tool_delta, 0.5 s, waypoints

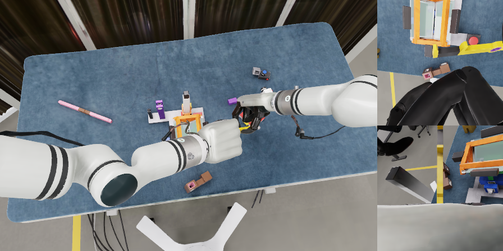R 143 625 221, -55 52 -66, -41 52 75, 7, tips -15 100 101, -34 109 130, -30 86 77, -42 86 60, -61 81 54. L 56 566 158, -15 99 0, 97 15 20, 18, tips 9 94 109, 33 112 139, 31 83 84, 45 84 67, 61 81 58. Camera 760, 0 93 36, 100 0 0

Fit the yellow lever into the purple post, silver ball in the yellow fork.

R519531470473510468493t500500500r500500500 L528511457478496477501
